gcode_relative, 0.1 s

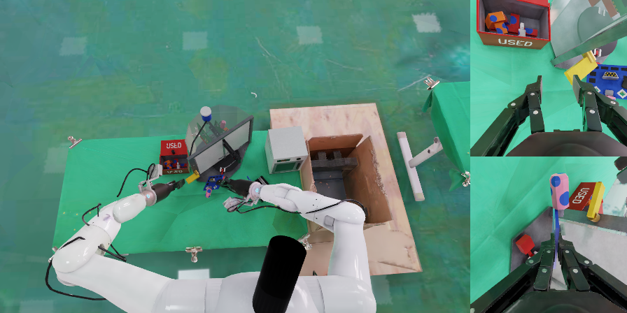R 472 131 128, 35 66 -66, 38 55 75, 4. L 471 311 157, 49 -32 -81, 2 -93 38, 43. Camera 53 59 1468, 38 0 -93, -2 -100 -1

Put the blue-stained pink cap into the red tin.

T1 G91 G1 X-1.1 Y0.5 Z-1.0 A0.0 B0.2 C0.0 S0.0
T2 G91 G1 X-6.9 Y-10.8 Z-0.3 A-1.9 B0.2 C-0.9 S45.7
